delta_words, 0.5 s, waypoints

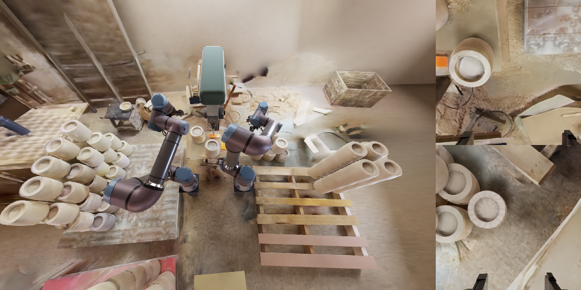R 343 1061 788, 0 100 0, -81 0 -58, 60. L -314 784 719, -3 88 48, -100 -2 -2, 88. Camera 1534, 0 86 51, 100 0 0

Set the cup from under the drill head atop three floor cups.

R left 195 up 18 near 145 ccw 34 close 1
